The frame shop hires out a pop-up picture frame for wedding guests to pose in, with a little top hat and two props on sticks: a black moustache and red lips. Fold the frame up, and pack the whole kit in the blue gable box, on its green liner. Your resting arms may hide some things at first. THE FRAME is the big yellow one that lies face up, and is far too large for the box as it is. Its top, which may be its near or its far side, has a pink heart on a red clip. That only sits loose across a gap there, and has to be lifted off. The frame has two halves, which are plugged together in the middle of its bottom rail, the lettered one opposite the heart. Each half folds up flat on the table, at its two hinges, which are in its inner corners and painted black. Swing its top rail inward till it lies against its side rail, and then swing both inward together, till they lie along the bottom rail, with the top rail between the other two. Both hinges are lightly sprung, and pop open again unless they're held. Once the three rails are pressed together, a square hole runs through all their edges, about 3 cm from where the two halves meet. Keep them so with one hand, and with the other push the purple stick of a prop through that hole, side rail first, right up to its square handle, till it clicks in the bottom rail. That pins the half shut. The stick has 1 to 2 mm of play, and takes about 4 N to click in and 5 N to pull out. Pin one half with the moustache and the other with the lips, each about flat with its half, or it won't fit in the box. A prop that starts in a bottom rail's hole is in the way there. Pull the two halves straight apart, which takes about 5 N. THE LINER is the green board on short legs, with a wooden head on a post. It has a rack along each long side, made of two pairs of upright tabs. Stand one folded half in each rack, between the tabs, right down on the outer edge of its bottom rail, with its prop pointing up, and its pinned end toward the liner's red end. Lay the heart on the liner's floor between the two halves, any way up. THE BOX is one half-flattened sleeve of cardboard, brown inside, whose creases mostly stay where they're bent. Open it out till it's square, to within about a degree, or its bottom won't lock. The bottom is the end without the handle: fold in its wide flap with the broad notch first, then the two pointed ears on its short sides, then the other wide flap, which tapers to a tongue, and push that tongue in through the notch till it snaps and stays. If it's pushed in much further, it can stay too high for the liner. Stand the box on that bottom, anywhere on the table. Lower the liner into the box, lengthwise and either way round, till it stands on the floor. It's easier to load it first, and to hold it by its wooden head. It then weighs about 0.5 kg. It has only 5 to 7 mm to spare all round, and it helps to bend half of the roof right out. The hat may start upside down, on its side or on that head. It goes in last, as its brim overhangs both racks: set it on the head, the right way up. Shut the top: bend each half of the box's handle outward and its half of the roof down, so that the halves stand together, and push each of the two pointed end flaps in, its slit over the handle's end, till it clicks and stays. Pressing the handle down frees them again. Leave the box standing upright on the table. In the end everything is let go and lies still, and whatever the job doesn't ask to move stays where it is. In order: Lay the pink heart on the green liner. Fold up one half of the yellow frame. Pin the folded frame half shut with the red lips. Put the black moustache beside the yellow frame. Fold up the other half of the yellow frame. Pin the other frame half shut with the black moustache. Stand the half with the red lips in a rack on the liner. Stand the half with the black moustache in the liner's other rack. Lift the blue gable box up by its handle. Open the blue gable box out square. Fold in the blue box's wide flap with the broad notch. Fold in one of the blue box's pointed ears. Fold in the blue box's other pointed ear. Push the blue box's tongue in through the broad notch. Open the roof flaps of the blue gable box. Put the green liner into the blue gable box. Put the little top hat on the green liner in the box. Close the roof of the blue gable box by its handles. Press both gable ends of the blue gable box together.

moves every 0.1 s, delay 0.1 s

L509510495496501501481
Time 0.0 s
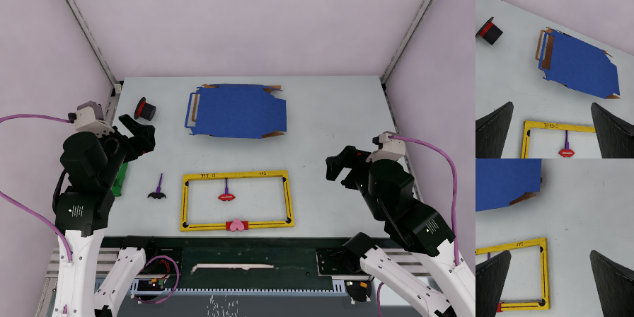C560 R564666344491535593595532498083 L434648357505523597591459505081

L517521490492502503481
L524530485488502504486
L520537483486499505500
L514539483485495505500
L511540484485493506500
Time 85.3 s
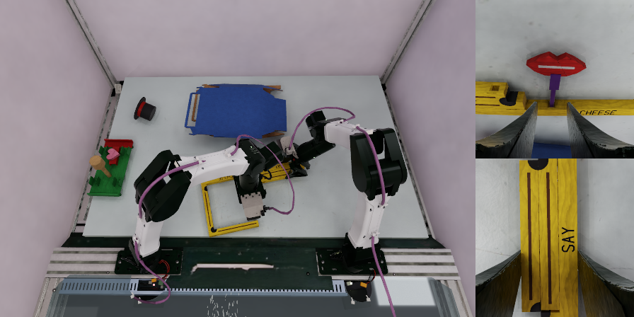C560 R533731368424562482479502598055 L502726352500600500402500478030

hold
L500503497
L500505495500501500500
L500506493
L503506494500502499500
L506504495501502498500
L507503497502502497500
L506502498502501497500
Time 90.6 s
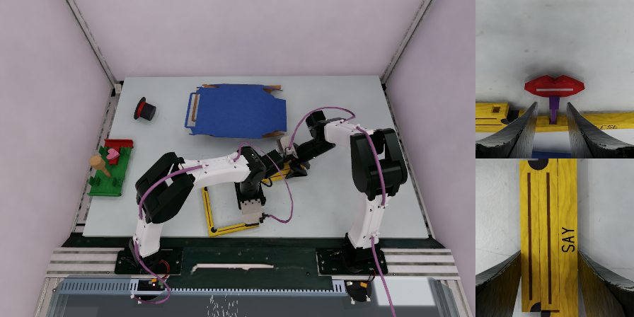C560 R533730368424562483479501598055 L503730348500600500401500483030

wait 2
L501501500
L500502500
L500503499
L499504499
L498504498
L497504498
L497504498
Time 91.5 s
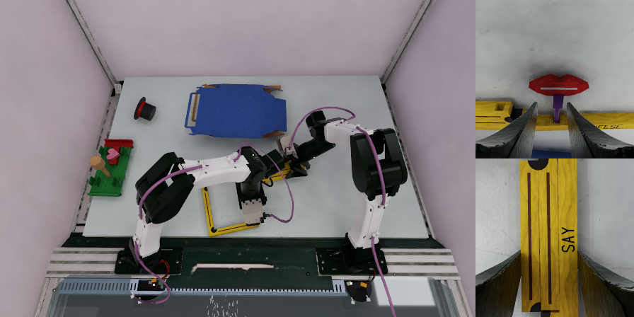C560 R533730368424562483479501598055 L504730349501600500401502483030

L496504497
L496504497
L496504497
L496504497
L496504497
L496504497
L496504497
L496503498
L498502499
hold
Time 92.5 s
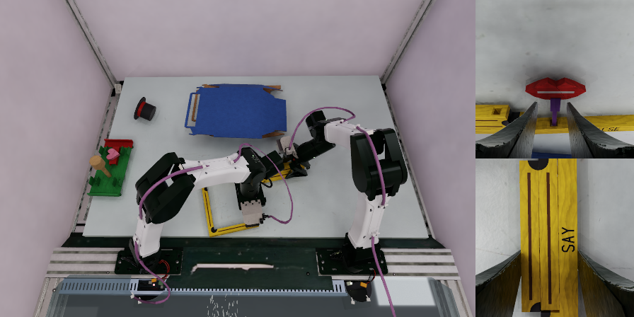C560 R533730368424562483479501598055 L503731348500600500401500483030

hold
hold
L500500500500499500469
L500500500500499500469
L500500500500499500480
L500500500500499500490
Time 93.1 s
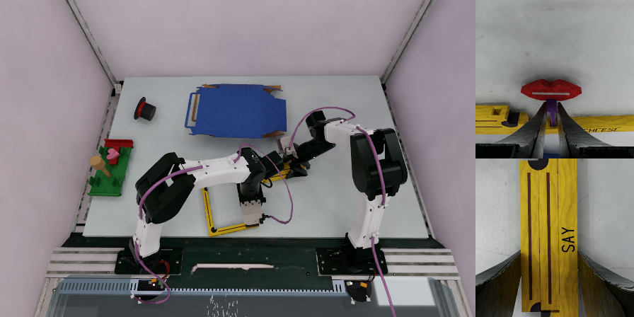C560 R533730368424562483479501598055 L503731348500600500401500483010

L500500500500499500490
L500500500500500500490
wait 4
L501500495
L502500491
L503500486
L503499484
L503498483
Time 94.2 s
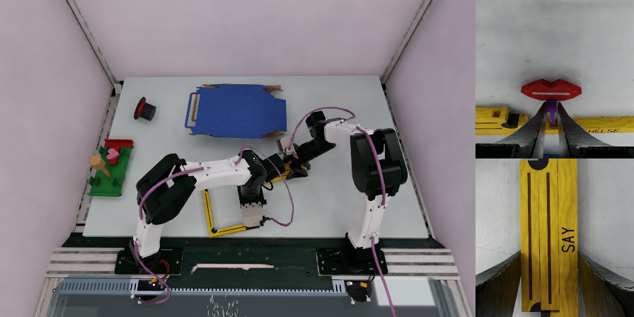C560 R534731367425563481479504598055 L503732346500600501401500484010

R498499503 L503497482
R498499503 L503497480497500499490
R498499503 L503497477496501499490
R498499504 L504497475495501498490
R498499504 L504497473495502498490
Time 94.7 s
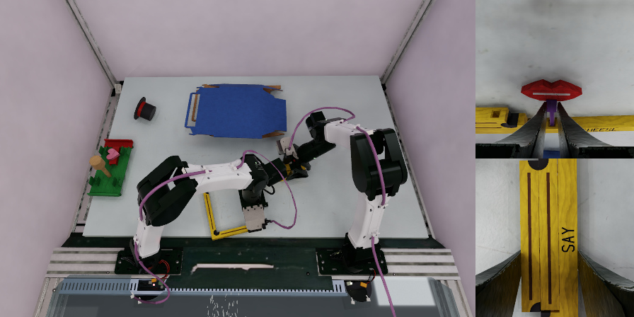C560 R534731367425563481479505598055 L504732346499600505402500481010

R498499505 L504496474494502498490
R498500507503500501490 L504496475493503498490
R498500508504500501490 L504496477493503498490
R498499507503500501490 L503496481493503498490
R499499504 L502496486494502498490
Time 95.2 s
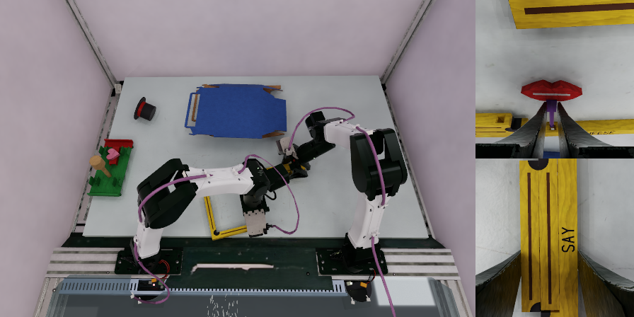C560 R534731368425563482478502598055 L505732342499600504402499482010

L500496489495501498490
L499496490495501498490
L499496490495501498490
L499496490495501498490
L499496490496501498490
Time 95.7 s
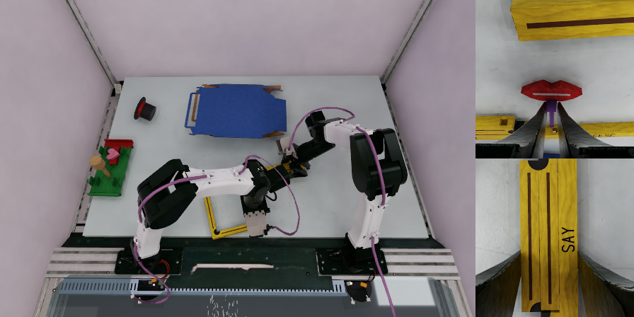C560 R534731368425563482478502598055 L505732341499600503402500482010

L499496491496501499490
L499496492497501499490
L500496495
L500496495
L500496495
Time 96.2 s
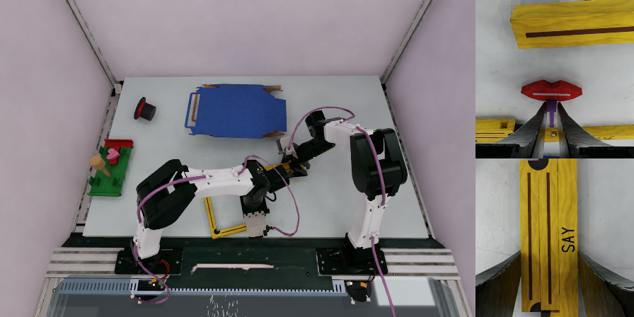C560 R534730369425563483478501598055 L505732340500600502402500482010

L499496495
L499496495
L499496495
L499496496
R500501498 L499496497
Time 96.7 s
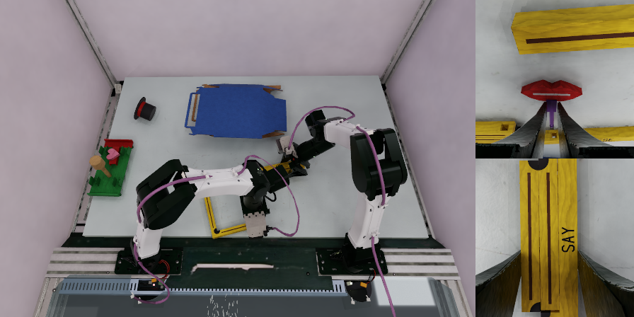C560 R533730369425563483478501598055 L505732339500600500402500482010

L499496498
L499496500
L499496502
L500496502
L500496503
L500496503
L500496503
L500496503
L500496503
L500496503
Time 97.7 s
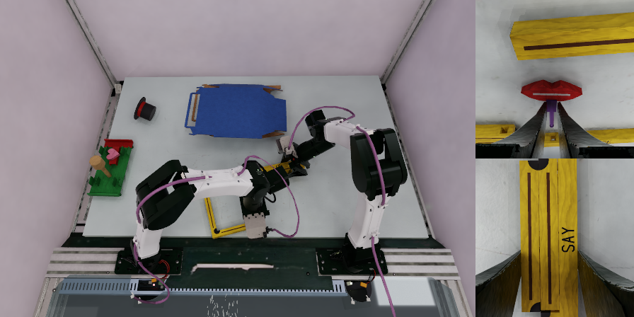C560 R533730369425563483478501598055 L505732338500600498402499483010

L501496503
L501497503
L501498503
L501499503
L501499503
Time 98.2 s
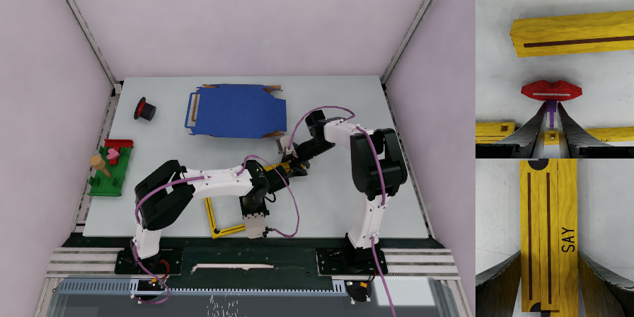C560 R533730369425563483478501598055 L505732337500600499401500483010

R500502499 L508498496501499499490
R500502499 L515497489
R500503499 L524496489501498498490
R500503499 L531496493501496497490
R500503499 L533498503501494497490
R500504499 L528506506500493499490
R500504499 L520511506499494502490
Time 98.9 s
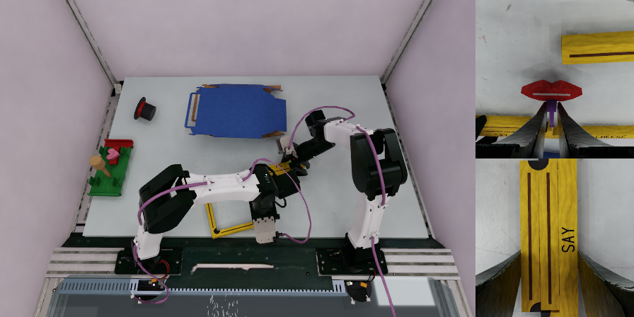C560 R533730369425563483478501598055 L516728335506600501402506483010

R500504499 L512512503499495503490
R500504499 L511510504499496502490
R500504499 L510509505499496501490
R500504499 L511509506500496501490
R500503499 L511510505499496501490
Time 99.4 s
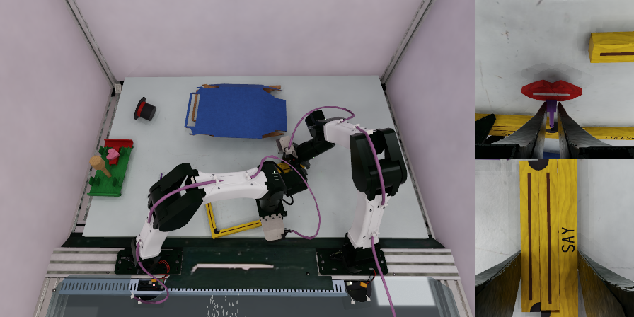C560 R534731369425563482478502598055 L519728336506600501402506481010

L511511505499496501490
L510511507499496501490
L509511506499497501490
L508511505499497502490
L506511504499497502490
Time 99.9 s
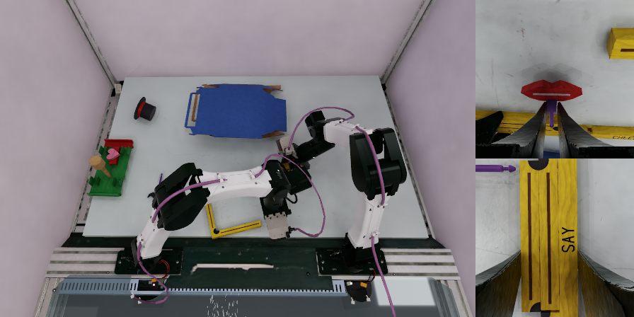C560 R534731368425563482478502598055 L521728337506600501402506481010

L504511503499497502490
L503511503499497502490
L503511503499497501490
L503511503499497501490
L503511503499497501490
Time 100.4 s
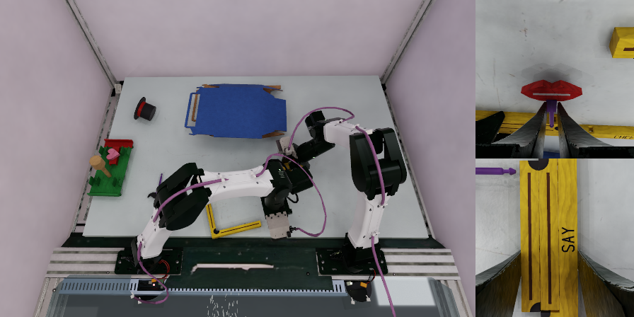C560 R533731368424563482479502598055 L522728337505600501402505480010

L503511503499497501490
L503511503499497501490
L503511503499497501490
L503511503499497501490
L503510503
L503506503
L504501503
L504498503
L504498503
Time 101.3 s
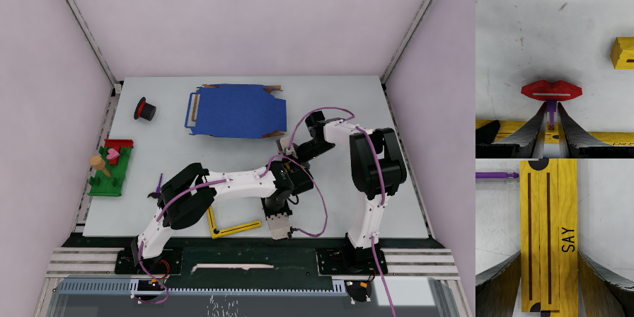C560 R533731368424563482479502598055 L522731337503600500402503479010

L503499503
L503499503
L503499503
L503499503
L503499503
L502500502
L501500502
hold
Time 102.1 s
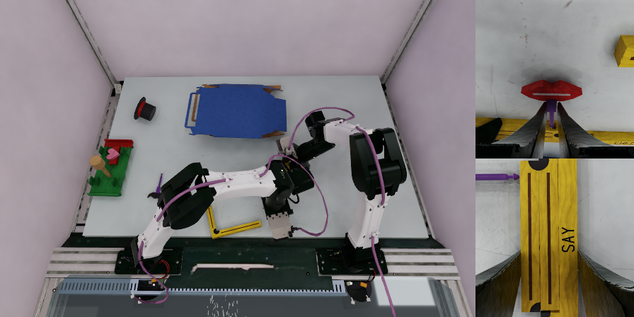C560 R533731368424563482479502598055 L522730338504600500402504478010

hold
L499501504
L498501506
L498501509
L498501510
L498501510
L498500511
L499500508502503500490
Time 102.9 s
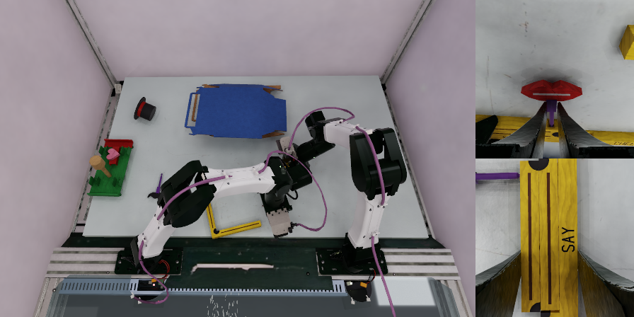C560 R533731368424563482479502598055 L521731341505600499403504475010

L499500505502503500490
L500500503502503501490
L499500502501503501490
L499500502501503501490
L499500502501503501490
L500500502501503501490
L500500502502503501490
L500500502
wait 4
L497500511
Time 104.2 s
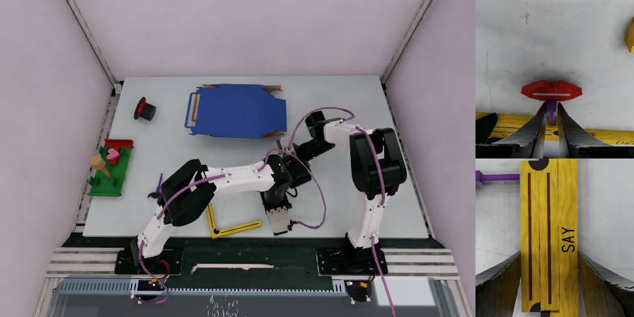C560 R533731368424563482479502598055 L521731342505600499403504477010

R500500499 L495500520
R500501499 L493500529
R500501498 L493500534
R500501498 L496499524
R501501498 L498499512
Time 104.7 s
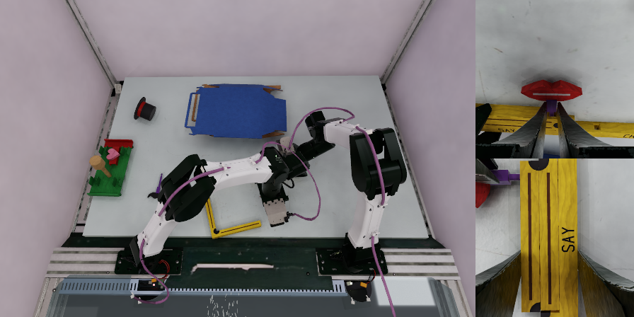C560 R533731368424563482479501598055 L519731350504600499403504477010

R501501498 L501499504
R501501498 L501499503
L501499504
L501498504
L501498504
L501498504
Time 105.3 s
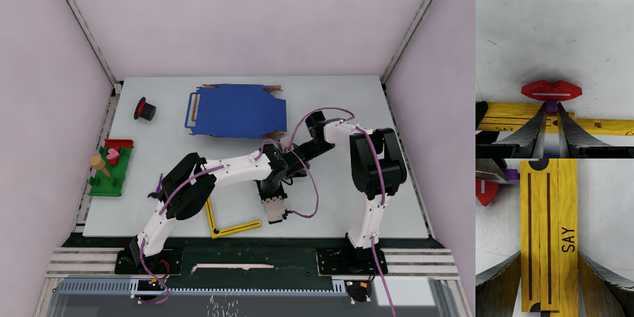C560 R533731368424563483479501598055 L519731350504600499403503478010

L501499504
L502498504
L501498503
L501498503
L501498503
L500498506503500500490
L499499509505500500490
L499498512507500500490
L498498515509500501490
L498499517510499501490
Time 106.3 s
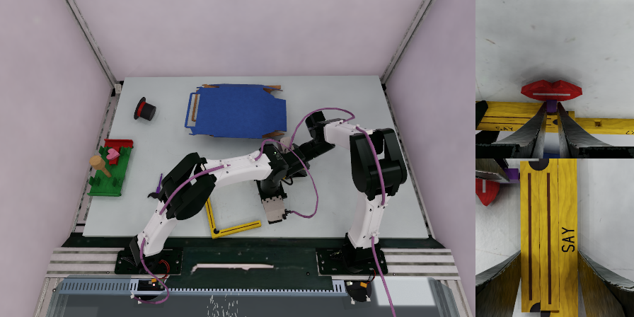C560 R533731368424563483479501598055 L519731351503600500402503478010

L497499520512499501490
L497498519511499501490
L497498517511499501490
L497498517510499501490
L497498517510499501490
L497498517510499501491
L497498517510499501490
R500500500 L499498512508499500491
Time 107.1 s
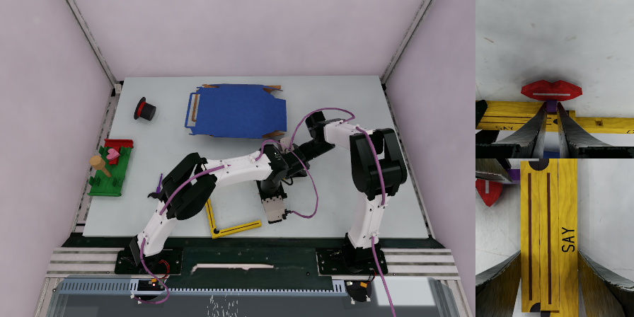C560 R533731369424563483478501598055 L519732351503600502402503479010

R500500501 L500498506505499500491
L501497502503499499491
R500500500 L501497501
L501497499501499499491
L502497496499499499491
L503497493498499498491
L503497490497499498491
L504497488496499498491
L504497488496499498491
L504497488496500498491
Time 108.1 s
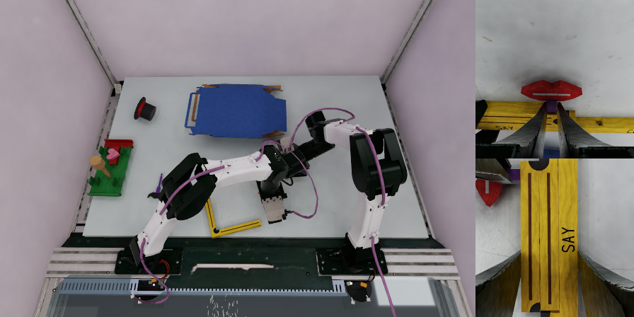C560 R533731369424563483478500598055 L519732352502600503402503479010

L503497488496500498490
L503497489496500498490
L503497489496500498490
L503497489496500498490
L503497489496500498491
L503497489496500498490
L503497490497500498490
L502497490497500498490
L501498492497499498490
L501498492497499498490
L501498492497499499490
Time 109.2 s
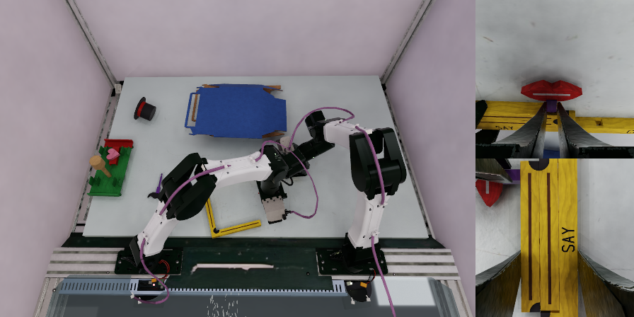C560 R533731369424563482478501598055 L519732352503600503402503478010

L501497492497499499490
L501497492497499499490
L501498492497499499490
L501497492497499499490
L501498492497499499490
L501497492497499499490
L501497492497499499490
L501498492497499499518
L501498492497499499518
L501497492497500499517
L499498492497499499500
R500500502 L498498492497499500500
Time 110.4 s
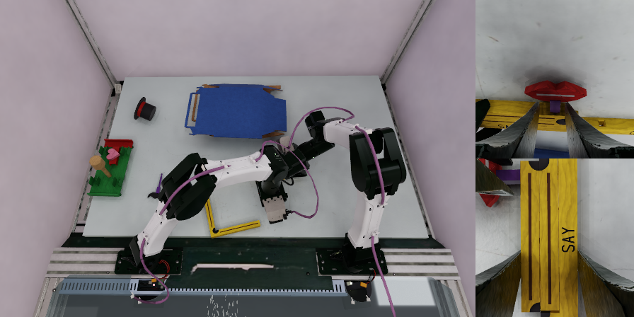C560 R533731368424563482479503598055 L520732352504600503402505478027

R500500502 L498498492496499500500
R500500502 L497497492496499500500
R500500502 L497497492496499500500
R500500502 L498497491497500500500
R500500502 L493478491497497500500
R500500502 L488459492496493501500
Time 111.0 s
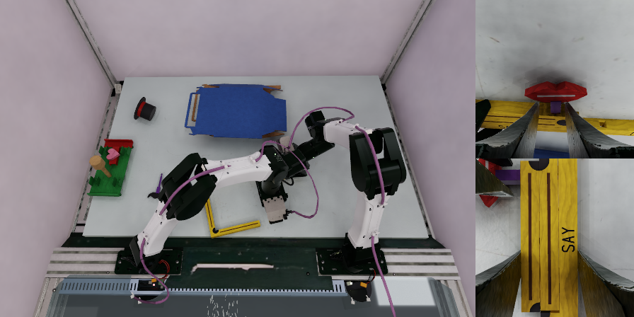C560 R533731368424563482479503598055 L520732352504600503403505478027

R500500502 L480455493496485500500
R500500502 L476455493497479499500
R500500502 L468466492496474499500
R500500502 L462479494495470501500
R500500502 L456491495494468503500
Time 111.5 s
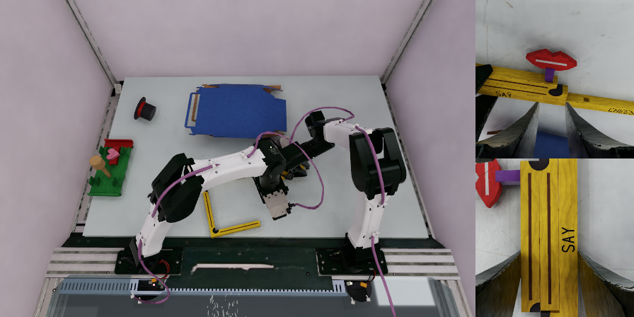C560 R533731368424563482479503598055 L515719351507600504409509460027

R500500502 L455496495494468503500
L457496494495468502500
L459494495496468501500
L462492496497468499500
L463493497497468499500
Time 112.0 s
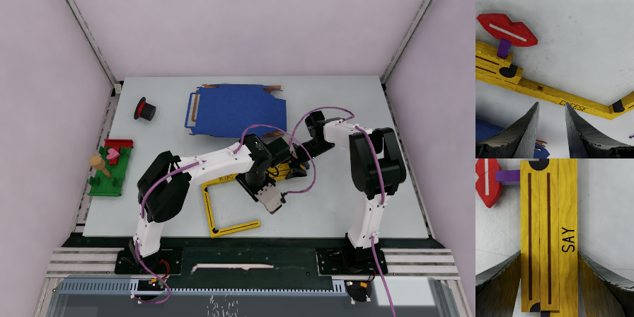C560 R533731368424563482479503598055 L501720351503600502428504431027

L464494497497468499500
L465494498498468499500
L466495497498468499500
L465495497498468499500
L465494497498468499500
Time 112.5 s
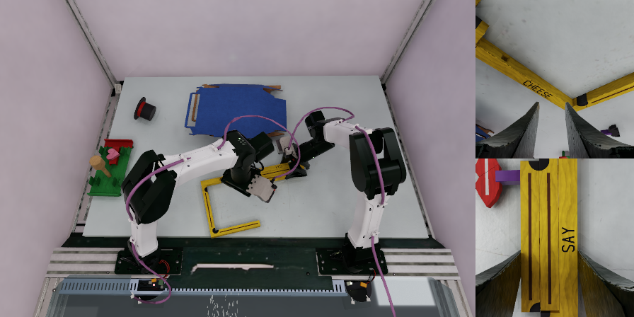C560 R533731368424563482478502598055 L488719352502600502460503409027

L465494497498468500500
L465495497498468500500
L466496497498469500500
L465496496497469500500
L465495496498469499500
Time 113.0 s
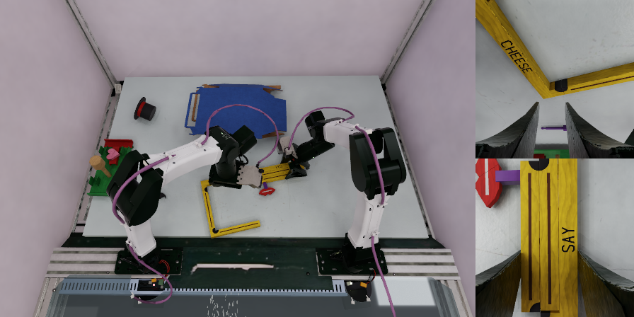C560 R533731368424563482478502598055 L477719352502600502490502400027

L466495496498469499500
L466496495498469499500
L467496496498469499500
L467497495497469500500
L468497495497469500500
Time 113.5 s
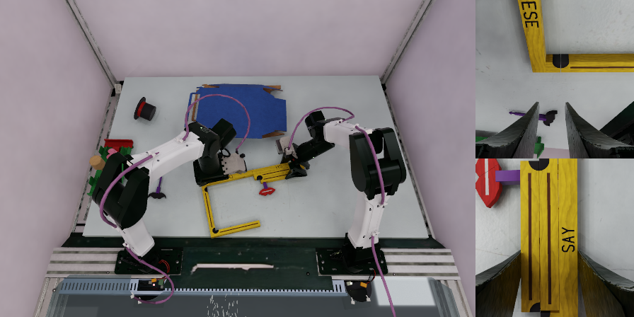C560 R533731368424563482478502598055 L463718354501600503529502404027

L468496495497470499500
L467497493497470500500
L467496493497470499500
L468496492497470499500
L469497492497470499500
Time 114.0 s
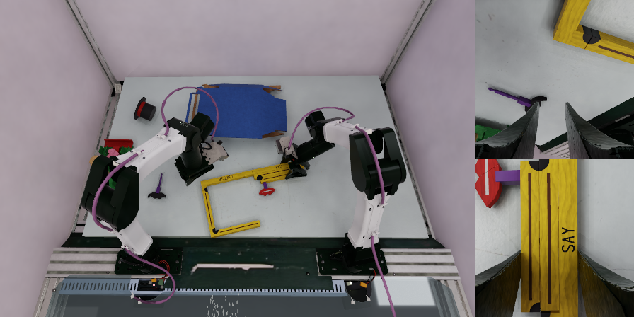C560 R533731368424563482478502598055 L452718355501600503558502418027

L469497492497470499500
L470497492497470499500
L470497492497470499500
L470497491496470499500
L470498491496471499500
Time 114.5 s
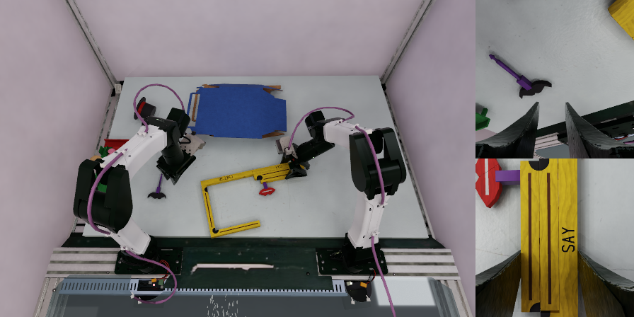C560 R533731368424563482478502598055 L440717356500600503583502444027

L470500491496471499500
L472504491496471499500
L474507491497471498500
L483505491497479498500
L489509493498484498500
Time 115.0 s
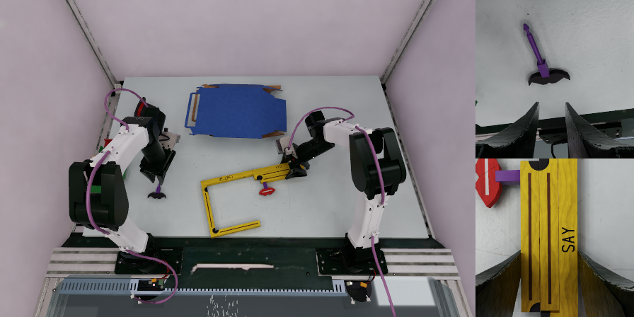C560 R533731368424563482478502598055 L428719355499600501597501475027

L494511495498488498500
L495514495498490498500
L496514496498492498500
L498514497498494499500
L500514496497496499500
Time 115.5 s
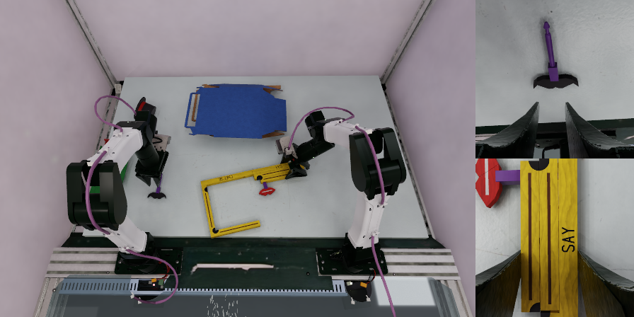C560 R533731368424563482478502598055 L425722355499600503599501483027

L500515496497497499500
L500514495496497499500
L500514494496497499500
L500513494496497499500
L500511494496497499500
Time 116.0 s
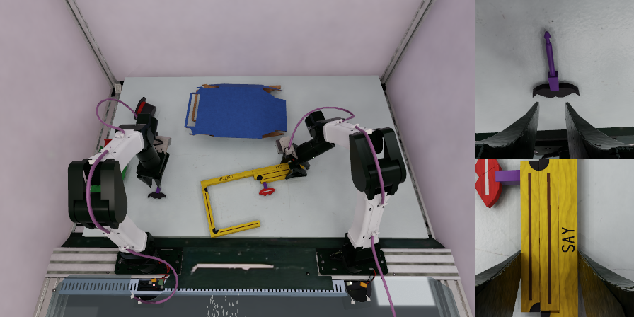C560 R533731368424563482478502598055 L425726356499600504599501483027

L500508494495497499500
L500506494495497499500
L500506493495497499500
L500505494496497499500
L500504494496498499500
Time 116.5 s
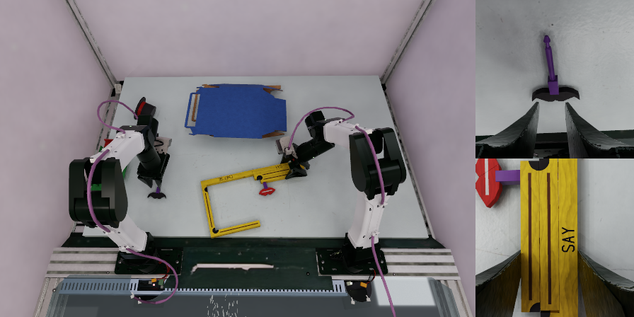C560 R533731368424563482478502598055 L425727356499600504599501484027

L500504494496498499500
L500504493496498499500
L500504493496498499500
L500504493496497499500
L500504493496498499500
L500504493496498499500
L500504493495498499500
L500504493495498499500
L500504493495498499500
L500504493495498499500
L500504493495498499500
L500503493496498499500
L500502495497498499500
L501500497
L501500497
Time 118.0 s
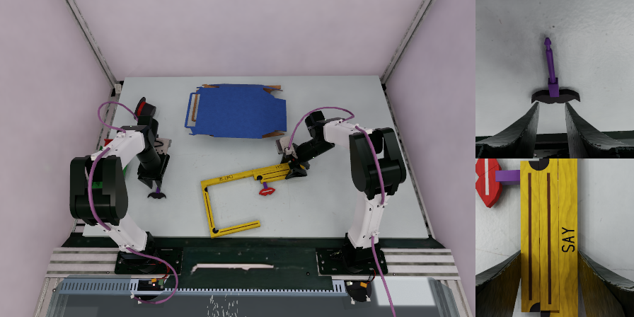C560 R533731368424563482478502598055 L425728355500600501599501485027

L501500497
L501500497
L501499497
L500499497
L500500498
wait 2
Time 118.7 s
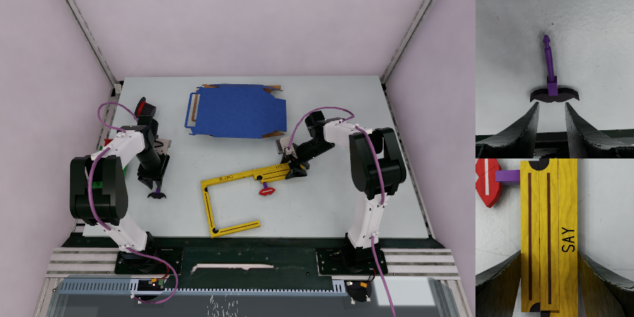C560 R533731368424563482478502598055 L425728355500600500599500485027

hold
L501503500500497500500
L501505500500495500500
L502507500500495500500
L501508500500495500500
L501508500500495500500
L501507501501496500500
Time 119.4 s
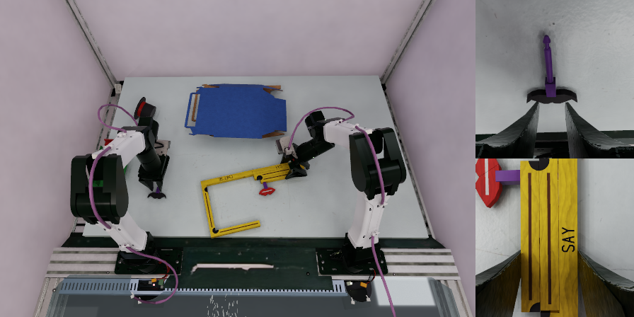C560 R533731368424563482478502598055 L426729354500600498600500490027

L501505502501497500500
L501504502
L501503502
L500503502
L500502502
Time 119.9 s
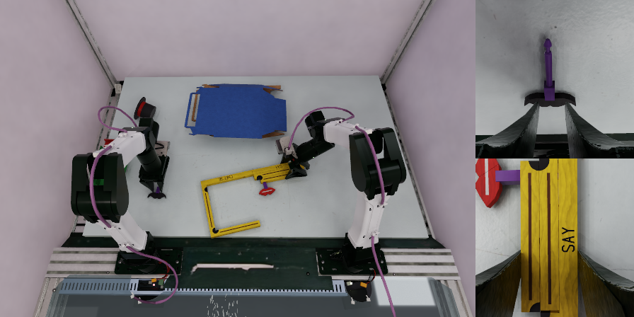C560 R533731368424563482478502598055 L426730354500600498600500493027

L500502502
L500502502
L500502502
L500502502
L500502502
L500502502
L500502501
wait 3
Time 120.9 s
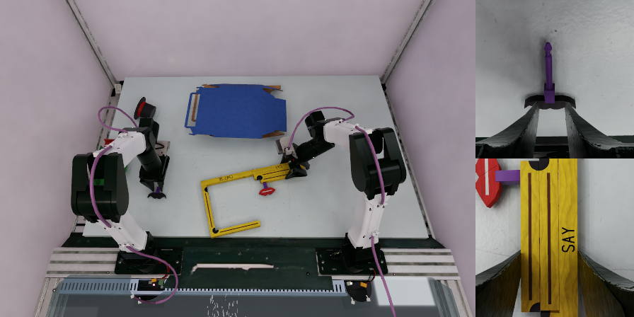C560 R533731368424563482478502598055 L426731354500600499600500493027

hold
L500502500
L499503501
L499505502
L499506502500499500500
L499505502
L499503501
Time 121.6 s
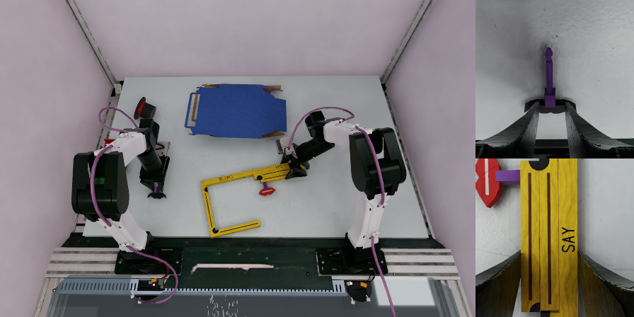C560 R533731368424563482478502598055 L426732355500600499600500494027

hold
hold
hold
hold
L500500500500500500473
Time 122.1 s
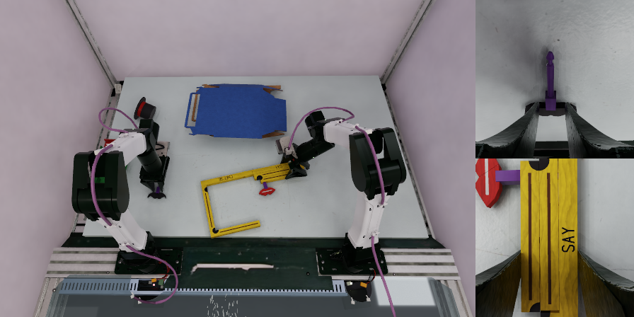C560 R533731368424563482478502598055 L426733355500600499600500494027

L500500500500500500473
L500500500500500500482
L500500500500500500490
L500500500500500500490
L500500500500500500490
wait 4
L500494500
L500487500
L500481500
L500475502
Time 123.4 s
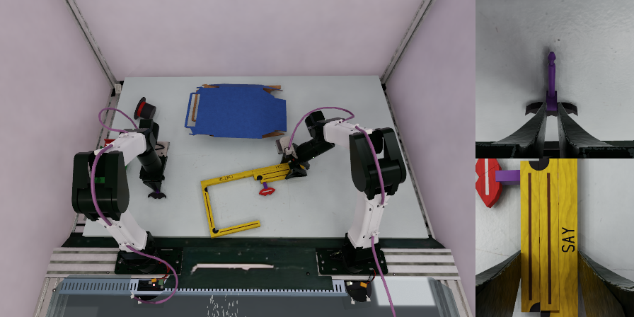C560 R533731368424563482478502598055 L426732354500600498600500494010

L513461501502504500490
L525448498503509500490
L539454493503513500490
L547465489502517500490
L547481485500516500490
